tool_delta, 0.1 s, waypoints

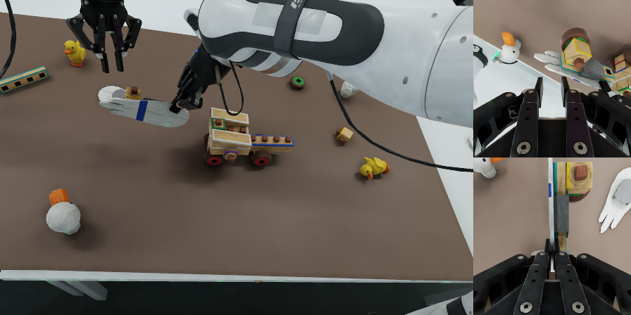R -47 539 457, -48 87 -15, -12 10 99, 6. L -174 462 481, 13 82 -56, 81 24 53, 26. Camera 714, 14 84 53, 99 -16 0

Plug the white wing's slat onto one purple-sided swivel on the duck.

R488517474498488545495 L501502503499500499501
